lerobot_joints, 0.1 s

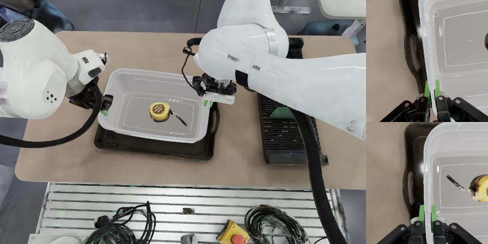R joints 33 18 -3 -103 18 112 -151, 483 -48 96, -25 16 -95, 9 99 14, 9. L joints -3 -12 -10 -141 -12 131 1, 440 277 97, -1 -14 -99, -8 -99 14, 9. Camera 150 18 759, 37 1 -93, 3 -100 0
{"right_j1.pos": 33.4, "right_j2.pos": 17.9, "right_j3.pos": -2.7, "right_j4.pos": -103.0, "right_j5.pos": 17.6, "right_j6.pos": 112.3, "right_j7.pos": -151.3, "right_grip.pos": 11, "left_j1.pos": -3.4, "left_j2.pos": -11.8, "left_j3.pos": -9.9, "left_j4.pos": -141.3, "left_j5.pos": -12.3, "left_j6.pos": 130.8, "left_j7.pos": 1.1, "left_grip.pos": 11}

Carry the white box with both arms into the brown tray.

{"right_j1.pos": 33.4, "right_j2.pos": 18.2, "right_j3.pos": -2.7, "right_j4.pos": -102.9, "right_j5.pos": 17.7, "right_j6.pos": 112.9, "right_j7.pos": -151.3, "right_grip.pos": 0, "left_j1.pos": -3.5, "left_j2.pos": -11.8, "left_j3.pos": -10.1, "left_j4.pos": -141.4, "left_j5.pos": -12.5, "left_j6.pos": 130.6, "left_j7.pos": 1.0, "left_grip.pos": 0}
